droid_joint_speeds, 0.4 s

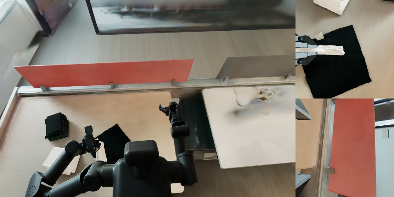R joints -3 -8 0 -117 -9 41 4, 565 -214 229, 95 15 -28, 15 -99 -2, 107. L joints 48 66 36 -138 144 43 81, 231 330 194, 13 2 -99, 26 -97 1, 9. Camera -108 -27 1402, 52 -2 -85, -5 -100 0

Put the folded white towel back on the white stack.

[0.00, 0.00, 0.00, 0.00, 0.00, 0.00, 0.00, 0.00, 0.22, -0.27, 0.97, 0.66, -0.44, 1.81, -0.95, 1.00]
